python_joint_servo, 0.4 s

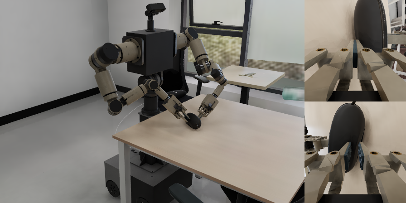R joints 122 -86 31 103 20 -73 -96, 410 -116 55, 43 52 -74, -14 -77 -62, 14. L joints -132 -107 144 -43 -70 56 -2, 443 -35 31, -13 -75 -64, -43 -54 72, 0. Base. Head 0 54. Camera 1411 -1614 822, -61 71 -34, 76 65 0
right.servo_j([2.129, -1.501, 0.546, 1.796, 0.346, -1.283, -1.671])
right.gripper.move(0.014)
left.servo_j([-2.299, -1.870, 2.512, -0.751, -1.230, 0.976, -0.033])
left.gripper.move(0.000)
base.move(0.000, 0.000, 0.000)
head.move(0.001, 0.948)

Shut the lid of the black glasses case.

right.servo_j([2.130, -1.494, 0.551, 1.819, 0.351, -1.299, -1.669])
right.gripper.move(0.013)
left.servo_j([-2.293, -1.841, 2.521, -0.793, -1.234, 0.980, -0.036])
head.move(0.000, 0.947)
